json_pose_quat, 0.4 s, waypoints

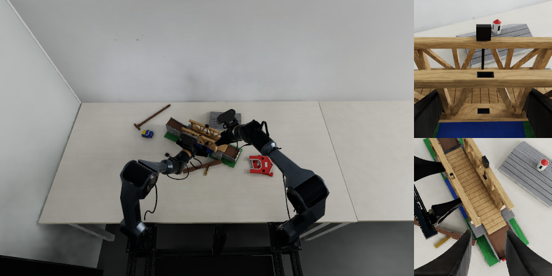R 366 -64 234, 48 29 -82, 54 -84 2, 32. L 417 57 105, 81 -42 -41, -46 -89 0, 77. Camera -170 17 1070, 53 0 -85, -1 -100 -1
{"right": {"position": [0.366, -0.064, 0.234], "rotation": [0.076, -0.916, -0.270, -0.286], "gripper": 0.032}, "left": {"position": [0.417, 0.057, 0.105], "rotation": [0.129, 0.815, -0.201, 0.528], "gripper": 0.077}}

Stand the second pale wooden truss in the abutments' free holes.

{"right": {"rotation": [0.075, -0.917, -0.269, -0.286]}, "left": {"position": [0.418, 0.055, 0.110], "rotation": [0.132, 0.811, -0.197, 0.534], "gripper": 0.037}}
